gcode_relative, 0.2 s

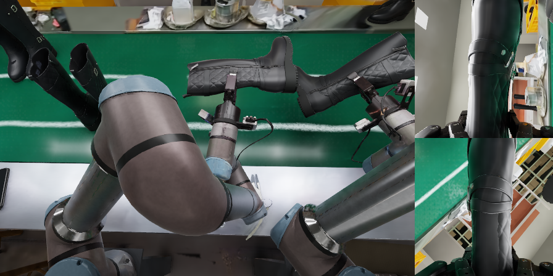R 600 -470 256, 96 27 -8, -13 68 72, 49. L 565 -58 302, 97 -16 20, 19 -7 -98, 55. Camera 79 3 780, 48 3 -88, 3 -100 -2

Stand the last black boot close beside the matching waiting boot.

T1 G91 G1 X-7.1 Y2.8 Z8.6 A7.9 B1.1 C-0.9 S9.0
T2 G91 G1 X0.0 Y0.0 Z0.0 A0.0 B0.0 C0.0 S15.2
